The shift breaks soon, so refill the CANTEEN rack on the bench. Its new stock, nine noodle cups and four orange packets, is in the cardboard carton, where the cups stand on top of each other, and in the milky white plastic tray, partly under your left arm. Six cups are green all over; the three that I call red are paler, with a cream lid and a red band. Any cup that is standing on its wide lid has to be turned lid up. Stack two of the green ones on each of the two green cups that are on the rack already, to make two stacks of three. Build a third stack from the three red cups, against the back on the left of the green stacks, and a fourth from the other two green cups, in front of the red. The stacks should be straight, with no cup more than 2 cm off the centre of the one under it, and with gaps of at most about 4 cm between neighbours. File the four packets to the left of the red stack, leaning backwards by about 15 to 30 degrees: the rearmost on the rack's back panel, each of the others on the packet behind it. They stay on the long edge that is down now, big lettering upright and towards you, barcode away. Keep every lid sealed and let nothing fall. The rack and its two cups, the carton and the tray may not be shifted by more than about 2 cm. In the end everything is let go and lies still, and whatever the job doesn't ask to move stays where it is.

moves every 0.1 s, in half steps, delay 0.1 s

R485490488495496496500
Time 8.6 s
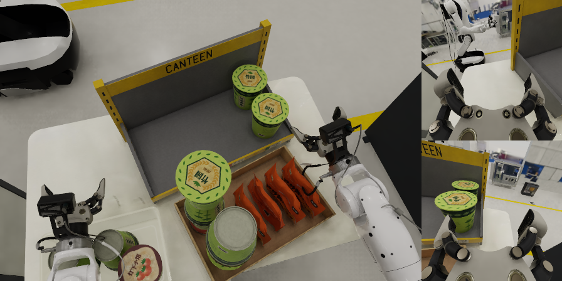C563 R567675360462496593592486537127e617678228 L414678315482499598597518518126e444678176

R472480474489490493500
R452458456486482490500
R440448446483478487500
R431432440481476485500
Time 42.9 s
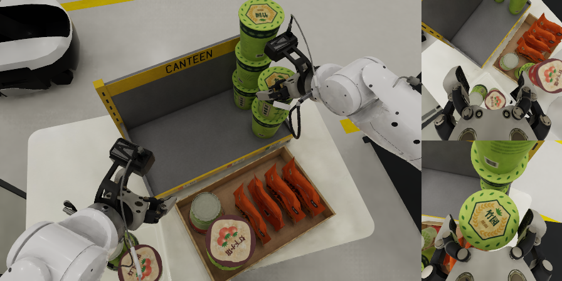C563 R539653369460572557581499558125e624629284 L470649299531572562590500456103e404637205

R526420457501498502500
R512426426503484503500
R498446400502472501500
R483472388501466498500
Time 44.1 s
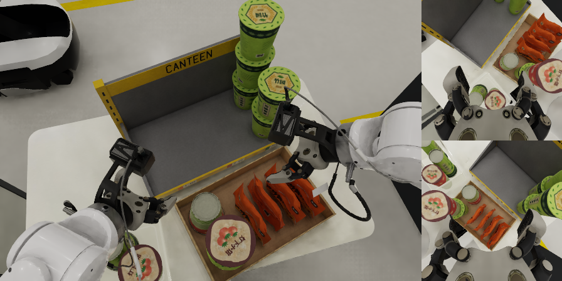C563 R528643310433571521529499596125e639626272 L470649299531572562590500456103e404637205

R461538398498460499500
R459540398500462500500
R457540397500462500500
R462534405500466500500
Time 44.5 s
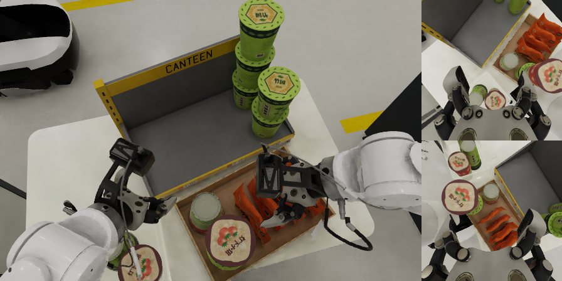C563 R520651289430571501501499600125e638629273 L470649299531572562590500456103e404637205

R467528414500470500500
R479520434500478500500e479528509
R484514452499484502500e484526506
R492506477499492502500
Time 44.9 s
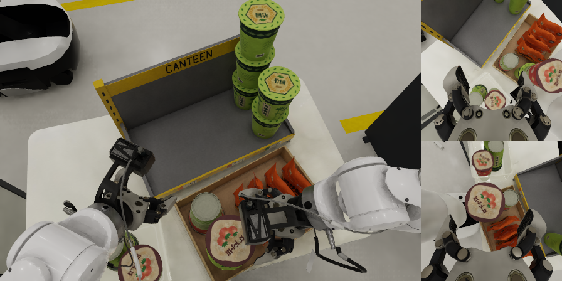C563 R515656276431571490484499599125e634634275 L470649299531572562590500456103e404637205

R498502491
R499500498
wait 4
R490514499
R478530496
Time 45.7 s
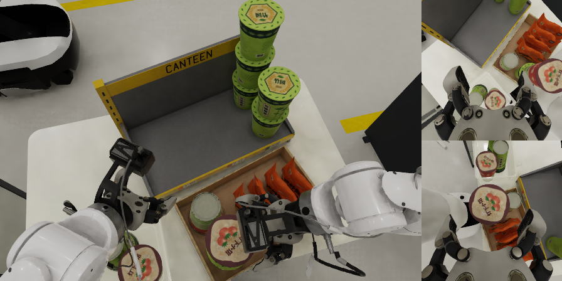C563 R514656275430571489484499599125e633636275 L470649299531572562590500456103e404637205

R475538493
R478534496
R482528497
R484524498
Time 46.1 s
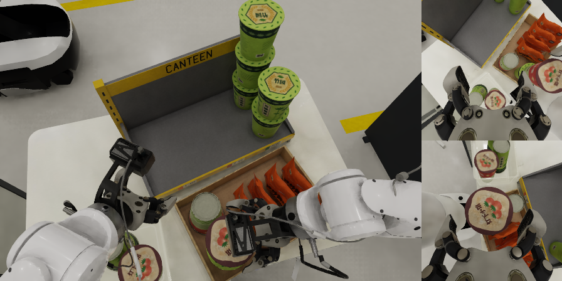C563 R509663274430571489483499599125e629640276 L470649299531572562590500456103e404637205

R488520497
R490516497
R492514498
R492512500
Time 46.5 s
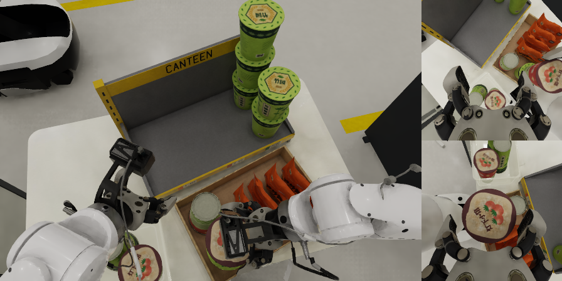C563 R507666274430571489483499599125e627641277 L470649299531572562590500456103e404637205

R492514500
R492512500
R496508499
hold
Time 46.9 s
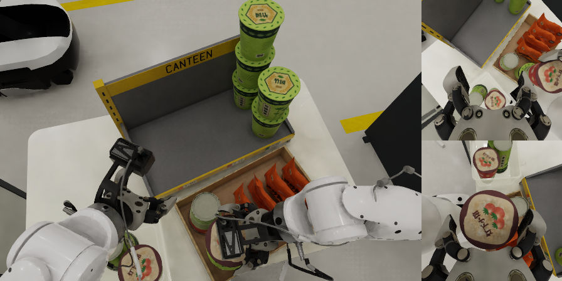C563 R506668273430571489483499599125e626643277 L470649299531572562590500456103e404637205

hold
hold
R500502500501500498460
R500500500501500498460
R500500500500500500460
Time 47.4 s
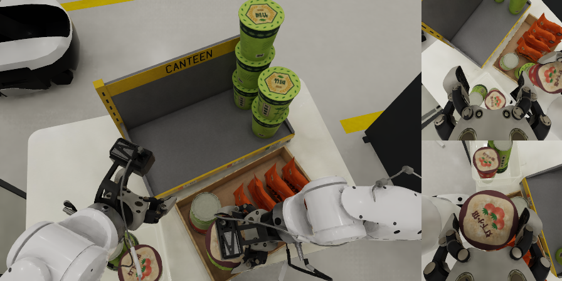C563 R506668273431571489483499599114e626643277 L470649299531572562590500456103e404637205

R499500502500500500460
R500500500500500500460
R500484500
R500468500
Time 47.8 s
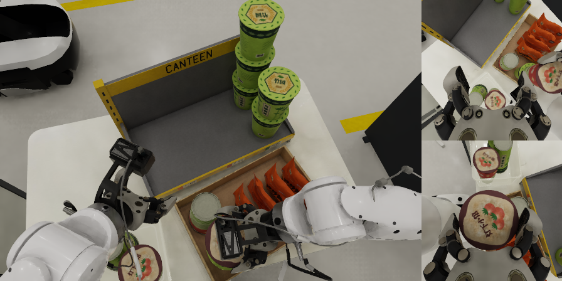C563 R506668273431571489483500599114e625643278 L470649299531572562590500456103e404637205

R496450522502518501490
R493444540502536501490 Le493482494
R490458568502542501490 Le491480494
R487476592502542501490
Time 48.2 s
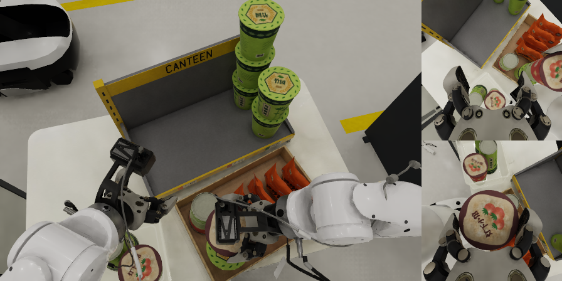C563 R505659281431572504505500600114e623641280 L470649299531572562590500456103e404636205

R487494617502542501490
R486502621502540501490
R487512625500540500490
R487516623500538500490 Le493482494
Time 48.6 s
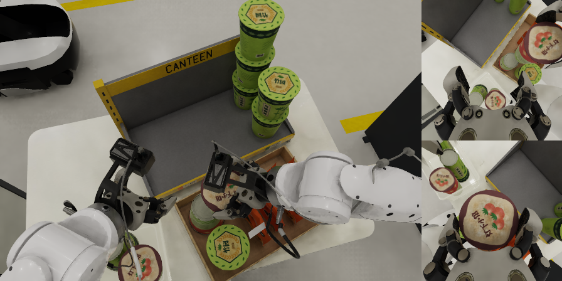C563 R503659303434572523532499595114e618640283 L470649299531572562590500456103e403635204

R487520625500536500490 L511516499e495488496
R487522625500536500490 L519530499500496500500
R489524625500536500490 L536554495498494499500
R487526625500534500490 L549568495498494499500
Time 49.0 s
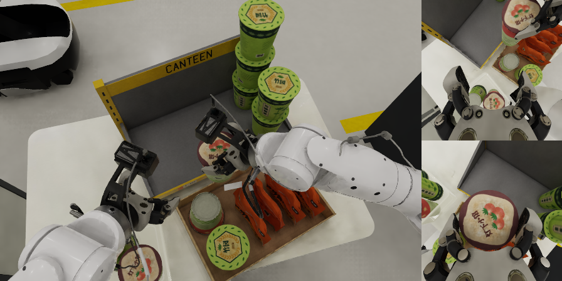C563 R500664329443572539556499583114e609641287 L472653299529571564591500458103e403635205

R486528627500534500490 L560582493498494499500
R488530627500534500490e427510511 L562586494498492499500
R491532626500532500490e421508508 L565590489498494499500
R491532626499532502490 L563590488498492499500
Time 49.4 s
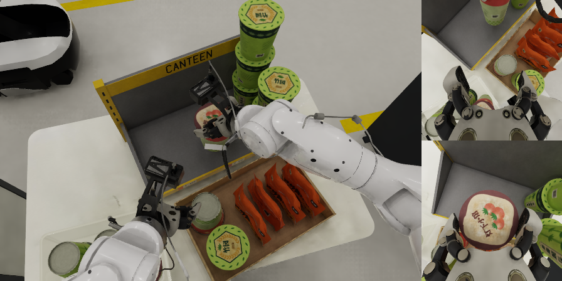C563 R497672358456572553576499565114e594642290 L484670299524571566594501466103e409644210

R494530612501530502490 L557584489496492499500
R496524598502528501490 L550574491498494499500
R499520572502522501490 L535556493e532544505
R500512554502516501490 L527544493498498499500e530540498
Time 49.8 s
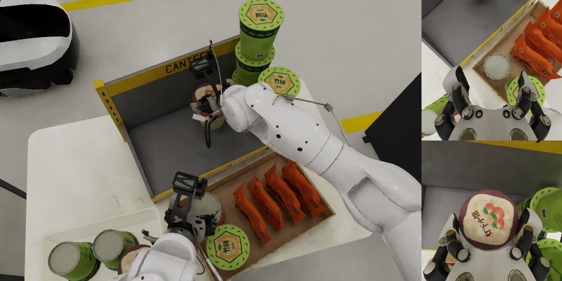C563 R497677377466572560586499550114e581641291 L493682298521571567595500470103e414651214

R501504527500508500490 L511524497
R499496510 L502510499
R498494501
R496494501
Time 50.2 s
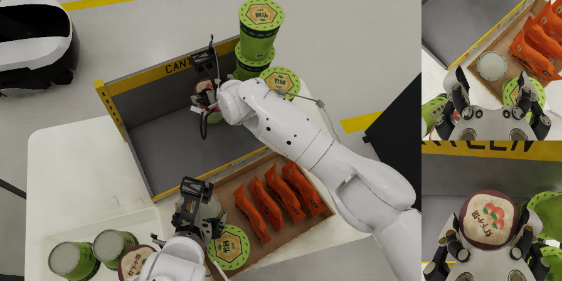C563 R497679382469572562589499546114e576639291 L496686297520571567596500471103e417656213

R496494501
R498494499
hold
hold
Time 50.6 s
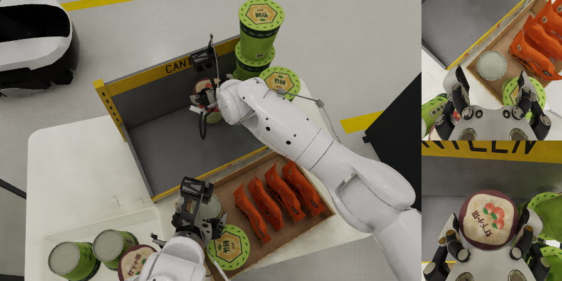C563 R496678382469572562589499546114e575639291 L496686297521571567596499471103e417656214

hold
hold
R498526508 L501516511500492500500
R494548513 L503530519500484500500
R496542507 L507524512498490499500
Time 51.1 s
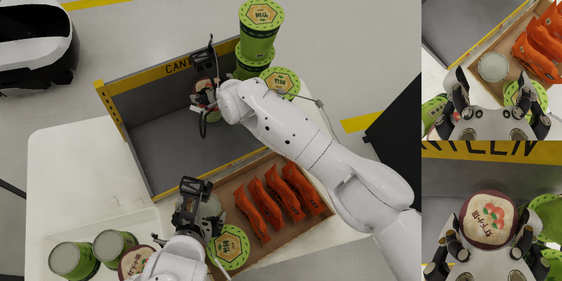C563 R496681383469571563589499546114e575639291 L495688299517571568597500476103e419657214

R498518499 L508526510498490499500e532536498
R496502499 L504528516500488500500e541544495
R496502499 L508530510498488499500
R496502499 L503524511498492499500
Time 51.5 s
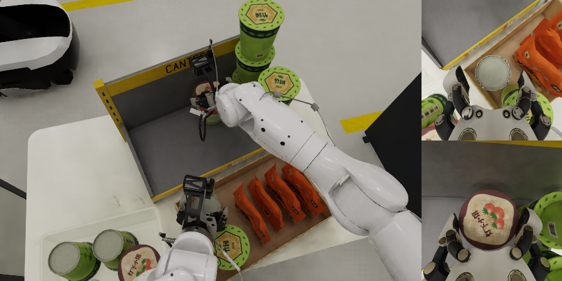C563 R496684384469572563589499546114e573640290 L496694303511571569599500485103e425663214

L506518510e526526488
L504516507e526530480
L505516505
L502514507
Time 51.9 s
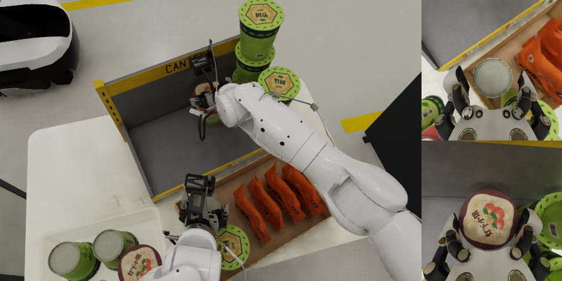C563 R496684384469572563589499546114e573640290 L497697304510572569599500486103e429667213

L504512507
L504510507e521520485
L503506503e519520484
L501504498
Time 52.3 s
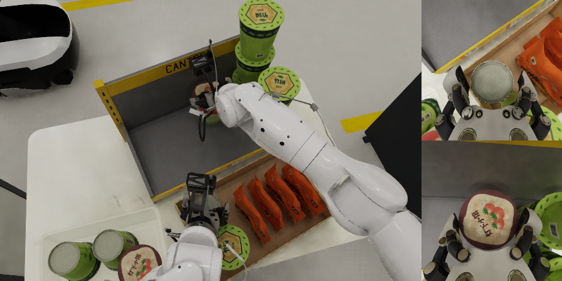C563 R496684384469572563589499546114e573640290 L497699306510572569599500486103e432669212

hold
hold
hold
R500500500499498502514 L502500501500502500460
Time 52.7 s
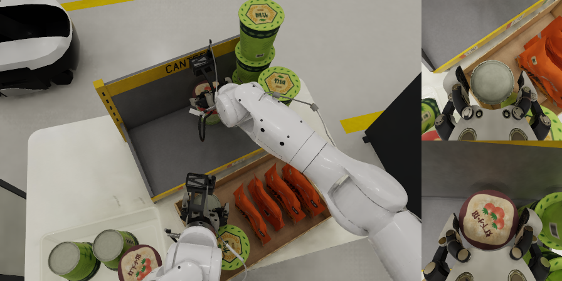C563 R496684384469572563589499546114e573640290 L497699306510572569599500486103e432670211

R500500500499498502513 L502500501500502500460
R502500501500500500511 L500500500500500500460
L501500498500500500460
L501500498500500500460
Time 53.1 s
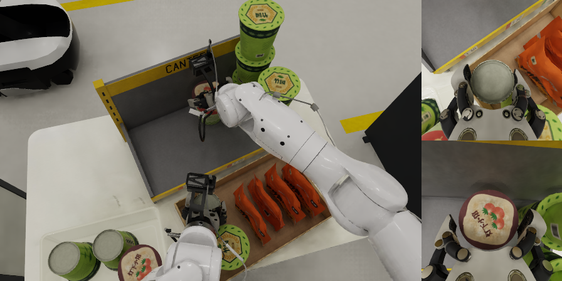C563 R496684384468571562589499546125e573640290 L497699306510572569599500485080e432670211

L500500500500500500460
hold
R506486491 L500486500
R509472484 L500472500
R513442466500500506500 L499434502
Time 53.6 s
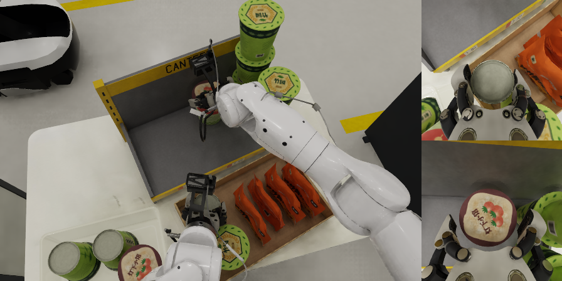C563 R497683383468572562589499546125e575640290 L497698305510572568599500485080e432670212

R517420451499500510500 L498406506e501486534
R512418433495498528500 L499388512510500486490e500494516
R501426419493496542500 L499390510511500474490
R500446415491496547500 L486406515514500464490
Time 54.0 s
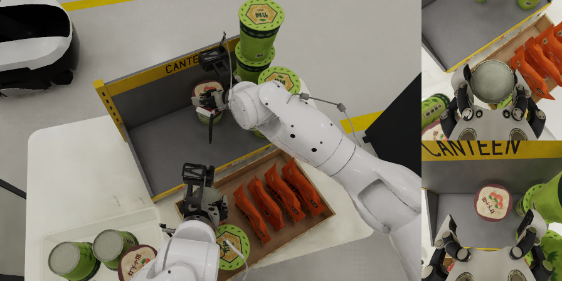C563 R499668371458568560588513546125e588643289 L498681306515570569599494485080e432668215

R496454416491496549500 L478418519518500457490
R499464419489496549500 L469434521516496455490
R501468421490498551500 L467442522516496455490
R504474422490498551500e526582420 L465448524516498455490
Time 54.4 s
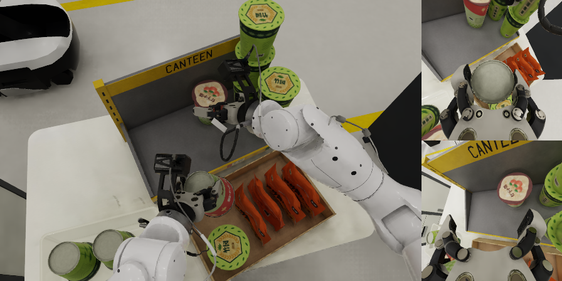C563 R499659354435553555576546546125e601656280 L495665309535554576592466482080e432671207

R506478423488496551500e518580412 L463454523515498452490
R509478428488496553500 L460460524515496452490
R513480429488498553500 L460464524515496454490
R521484431486498550500 L461468521513498454490
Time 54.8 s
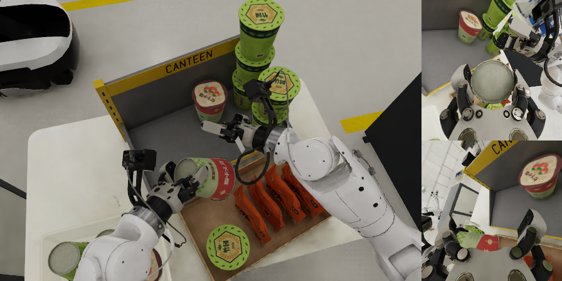C563 R501653337416525549548576543125e605672260 L488654314551527582573437475080e440678197

R524484434488496551500 L462472519513498452490
R529484439488496553500 L465474515513498452490
R531488440486496550500 L470478511511500451490
R527490445488498544500 L476480504511500451490
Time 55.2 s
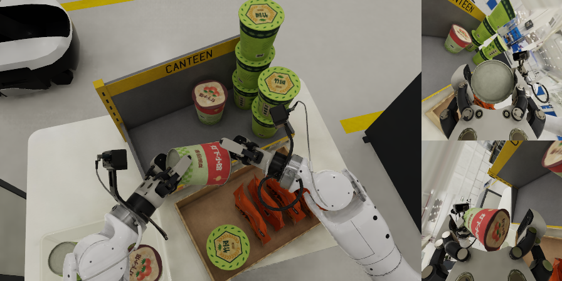C563 R506649323410496544514591538125e607680239 L482647317557500582547418467079e449681193

R522490450489498541500 L480484499511500453490
R514494462492498531500 L482486497510502457490
R509498475494500521500 L484488500509500461490
R503496488497500510500 L485492502506500471490
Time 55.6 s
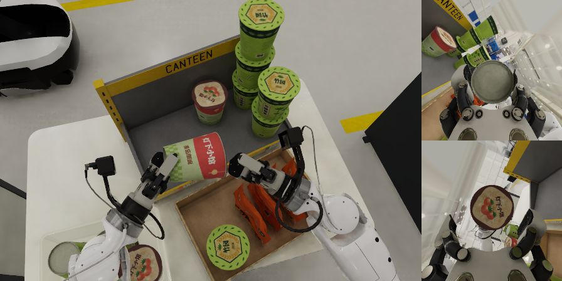C563 R509648315413478543492594533125e606682226 L479643316554476581520411460079e458684191

L489494503503500480490
L493494504503498490490
L498496501
hold
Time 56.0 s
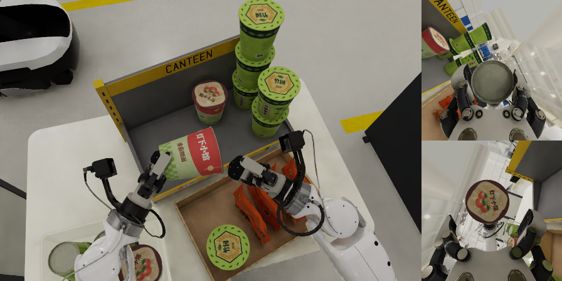C563 R509648314413477543492594532125e606682224 L478643316552470580512410459079e461684191

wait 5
R486494507
R472490513
R465490515
R467492514
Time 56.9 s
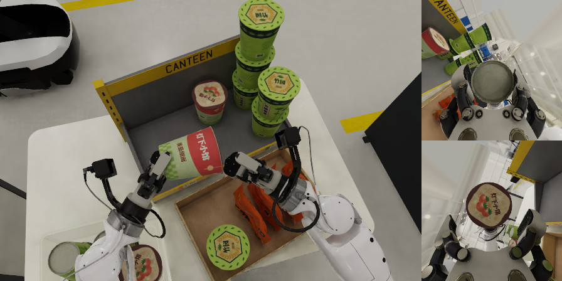C563 R506646316413477543491594532125e603683227 L478643316551470580512410459079e461684191

R474494512
R479496509
R481498509
R483498508
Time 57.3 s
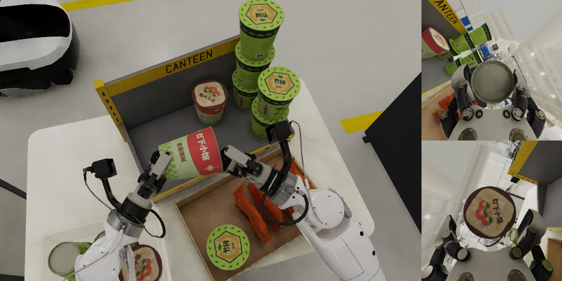C563 R500644319413477543491594532125e599684231 L478643316551470580512410459079e461684191

R484500506
R486500507
R486500507
R488500505
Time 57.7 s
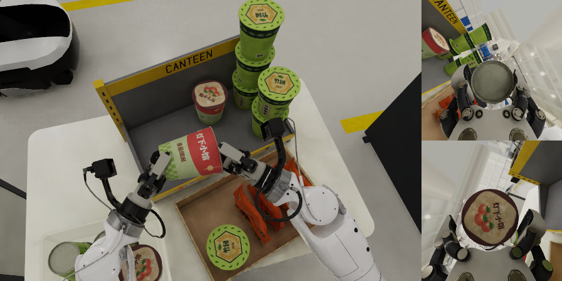C563 R498643320413477543491594532125e597684233 L478643316551470580512410459079e461684191

R491502502
R496504501
R498504501
R499504502
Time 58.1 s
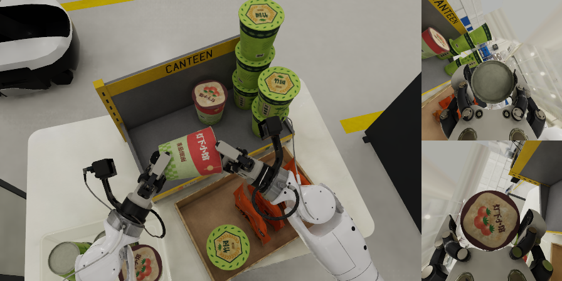C563 R497643321413477543491594532125e596684234 L478643316551470580512410459079e461684191

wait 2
R498502499500502500460
R500502500500502500460
R499500498499500502460
R501500498500500500460
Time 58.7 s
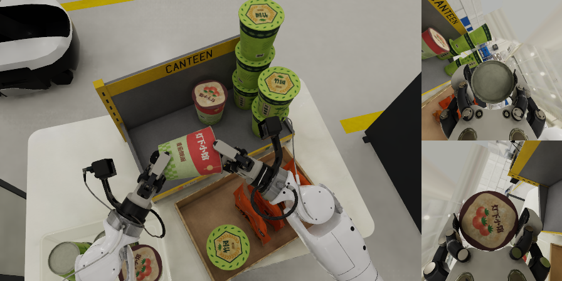C563 R497643321413477544492594533115e596684234 L478643316551470580512410458079e461684191

R501500498500500500460
hold
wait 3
L500500500500500500525
L500500500500500500525
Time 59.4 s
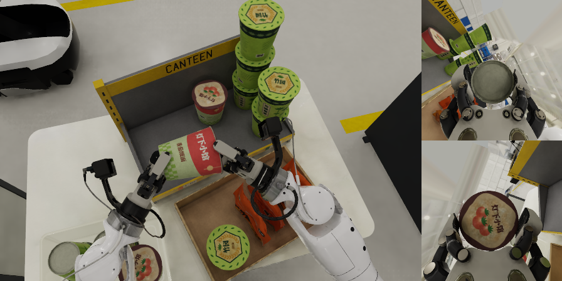C563 R497643321413477544492594532115e596684233 L478643316551470580512410458081e461684191

L500500500500500500521
L500500500500500500506
hold
hold
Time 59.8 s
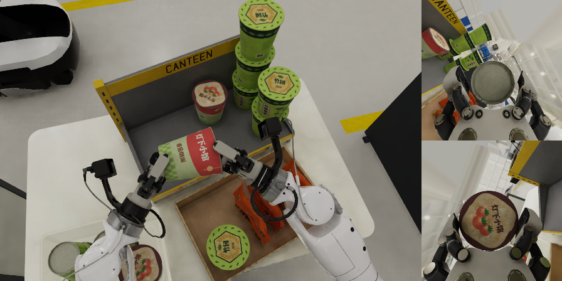C563 R497643320413477544492594532115e596684234 L478643316551470580512410458103e461684190

hold
R510500515 L482504489
R521500529 L467508477
R531500546502502484490 L443516460499502512500
R533502553507502467490 L429522448498506524500
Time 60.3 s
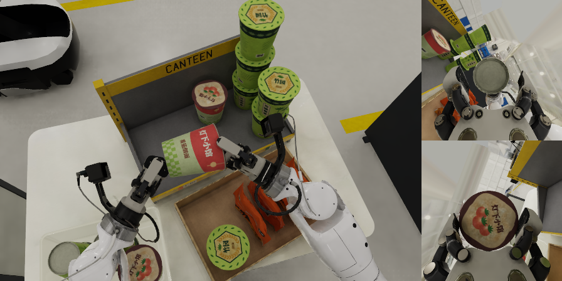C563 R500645325412482544496595531115e598682238 L472644312553471579513410458103e457683187

R529494560513504458490 L418528443496506538500
R523494562514506456490 L418534443496506546500
R512494561512506456490 L422536446495508548500
R505498559513504454490 L425542449495508548500
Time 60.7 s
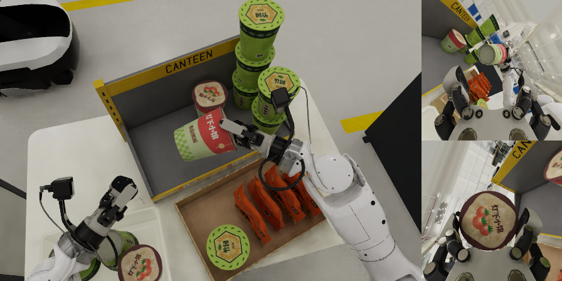C563 R504644335411503546523590538115e603677251 L459649302563487577534416458103e445679181

R496496559513502452490 L426548453495508548500
R494498561513504454490 L431550456493508548500
R490498561513504454490 L434552461493508550500
R488502561511504453490 L436554462495508550500
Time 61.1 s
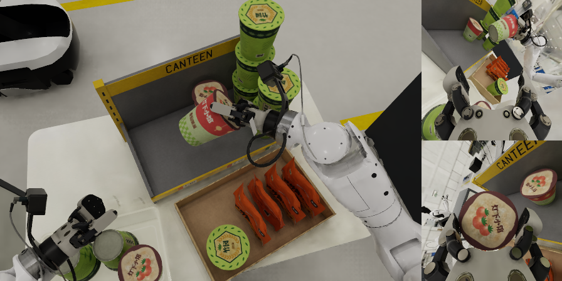C563 R503645347418529549552573544115e604666269 L445658292568513572559432457103e432672176

R485500562513504454490 L436554462495508550500e450452470
R483500564513504454490 L436554462495508550500e451448466
R483502564511504451490 L436554460493508550500
R483502564511504453490 L437554458493508550500
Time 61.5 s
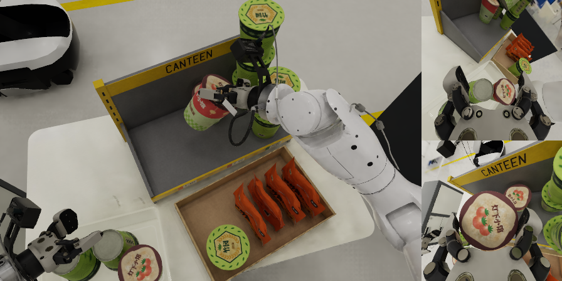C563 R500646360433551554574548547114e599650284 L433669284563540567577456454103e423663170

R486506569511504453490 L435550457495508550500
R489510572509504453490 L435548457495510548500e480462468
R492508568507504458490 L442542461495508542500e482462468
R497508564508504463490 L448540463493506540500
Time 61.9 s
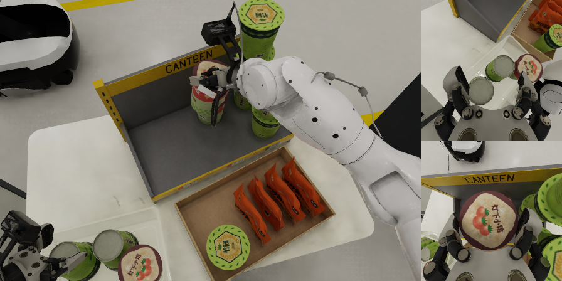C563 R497648375456567560587514548114e586633293 L418680275547564561585487449103e419658165

R501508548505504472490 L466530472496506530500
R501506535503502480490 L476518481499504520500
R501502519501502490490 L488510491499502510500e495488488
R502500507 L497504495e492484492
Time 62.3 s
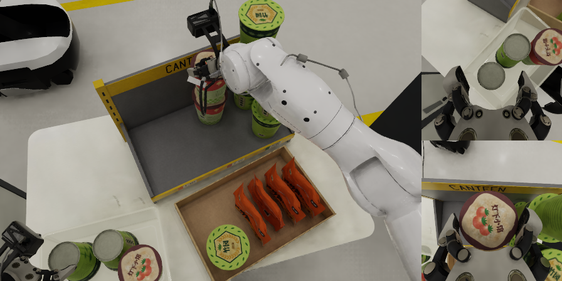C563 R496649381467571562588500547114e577626295 L413684271538571559584499446103e419656163

L499504496
hold
hold
hold
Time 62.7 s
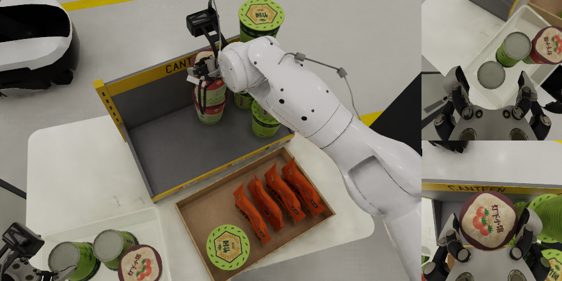C563 R497649382468571562589500546114e576625295 L413685271538572559584500446103e419655162

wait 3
R495524509 L501518504
R491544516 L502536507
R495540511 L505530504
R499518502 L505528504e493490496
L502530507e489484495
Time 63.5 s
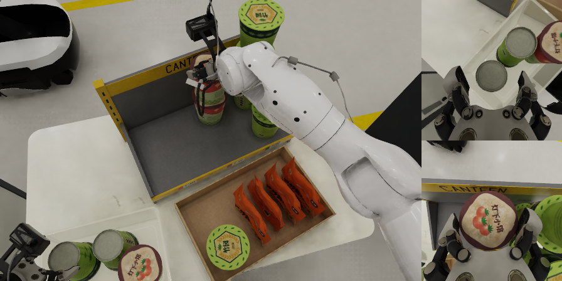C563 R496655384468571562589499546114e574626294 L413690272537571560584501446103e420657162

L502538499
L504530501
L503522503e492488498
L503518503e485478496
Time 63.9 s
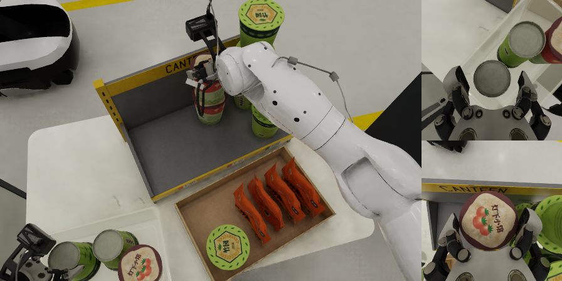C563 R496655384468571562589499546114e574626294 L413695273537571560584501446103e419655162

L501520498
L502520499
L502518501
L504514501e482474497
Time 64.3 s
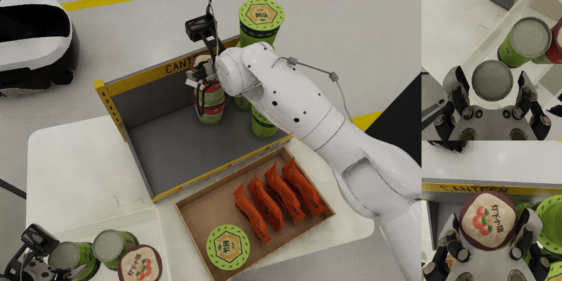C563 R495655384468571562589499546114e574627294 L413699273537572559584501446103e418653161

L502508501e480470497
L502508494
L501506496
hold
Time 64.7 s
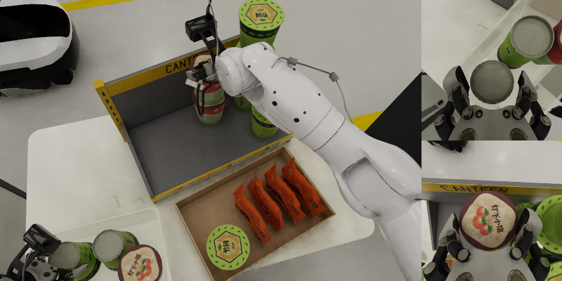C563 R495655384468571562589499546114e574627294 L414700273537572559584500446103e416650161

hold
R499500502500500500514 L502502501499500498460
R499500502500500500513 L502502501499500498460
R500500500500500500511 L500500500500500500460
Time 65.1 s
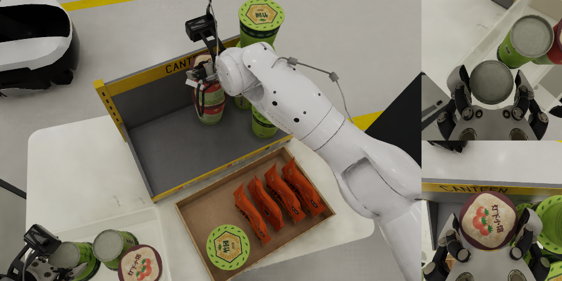C563 R496655384468571562589499546123e574627294 L414700273538572559584499446083e416650161

L500500500500500500460
L500500500500500500460
L500500500500500500460
hold
